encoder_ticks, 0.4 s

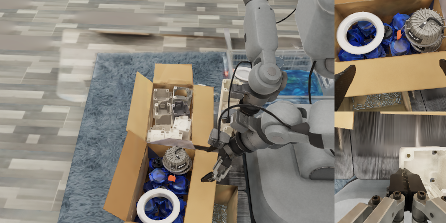R joints -33 73 -76 87 106 8 64, 190 25 131, 17 1 -98, 5 -100 -1, 3. L joints 97 -65 -18 -110 -24 32 -12, 296 217 245, 55 -8 -83, -15 -99 -1, 100. Camera 352 844 1160, 5 -68 -74, -100 -7 -1
1675,2873,1188,3037,3253,2133,2780,3,3156,1309,1843,791,1779,2415,1911,100

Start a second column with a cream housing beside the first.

1633,2899,1209,2937,3228,2113,2724,0,3156,1309,1843,791,1779,2415,1911,100
